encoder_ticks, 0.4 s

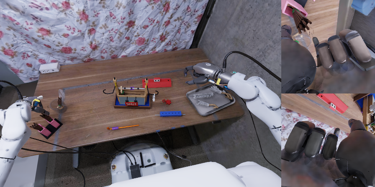R joints -90 -59 40 -127 -9 6 33, 482 -299 296, 27 35 -90, -96 11 -24, 28, tips -46 -136 236, -45 -174 240, -20 -140 138, -1 -141 133, 16 -150 128. L joints 68 65 -9 -112 44 27 -50, 506 522 152, -17 16 -97, 73 68 -1, 55, tips -90 131 214, -92 201 219, -43 153 124, -25 150 119, -9 162 112. Camera 41 38 878, 56 -10 -83, -18 -98 0
1021,1375,2500,606,1940,2115,2426,28,-46,-136,236,-45,-174,240,-20,-140,138,-1,-141,133,16,-150,128,2822,2793,1940,775,2550,2358,1475,55,-90,131,214,-92,201,219,-43,153,124,-25,150,119,-9,162,112

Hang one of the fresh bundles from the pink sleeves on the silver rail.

1021,1375,2500,606,1940,2115,2426,30,-45,-137,236,-44,-173,240,-20,-140,138,-1,-141,133,16,-150,128,2831,2785,1947,781,2555,2355,1491,54,-90,131,214,-92,201,219,-43,153,124,-25,150,119,-9,162,112
